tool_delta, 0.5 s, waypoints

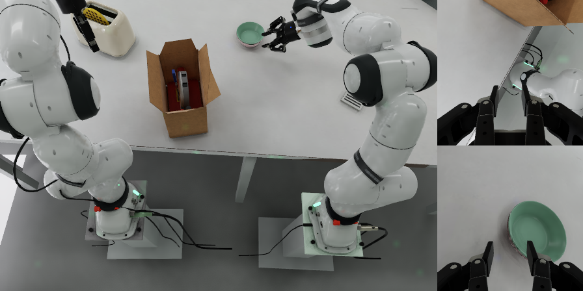R 201 1057 945, -71 66 24, -1 -35 94, 45. L -381 822 704, 25 86 -45, 45 -51 -73, 34. Camera 1129, 1 91 41, 100 -1 0

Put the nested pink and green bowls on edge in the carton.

R502499539501500501493 L500500500500500500501
